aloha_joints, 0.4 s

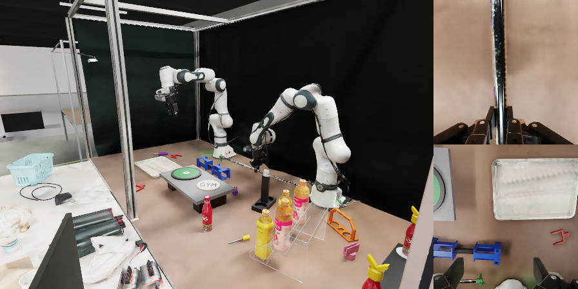R joints 8 -1 1 -93 -1 83 6, 502 -445 448, -15 -4 -99, 4 -100 3, 87. L joints -27 15 -50 -140 21 148 -8, 92 48 79, -2 0 -100, -100 -7 2, 18. Camera 1284 1222 755, -56 -78 -28, -82 58 0
[-0.477, 0.269, -0.876, -2.439, 0.370, 2.587, -0.131, 0.21, 0.147, -0.019, 0.018, -1.616, -0.020, 1.451, 0.100, 1.00]

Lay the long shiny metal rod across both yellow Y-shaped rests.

[-0.461, 0.231, -0.892, -2.454, 0.343, 2.580, -0.107, 0.00, 0.147, -0.019, 0.018, -1.616, -0.020, 1.451, 0.100, 1.00]
